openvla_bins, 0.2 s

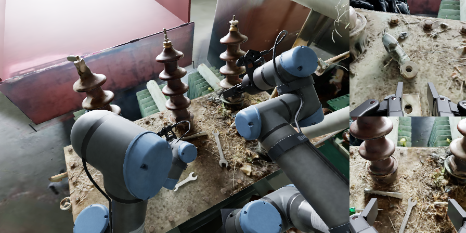R 234 -97 738, -23 11 97, 90 -35 25, 88. L -85 134 988, -45 -2 89, 79 -47 39, 33. Camera 903, -2 -63 -78

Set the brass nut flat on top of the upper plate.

128 128 128 128 128 128 255 135 120 134 117 156 159 95
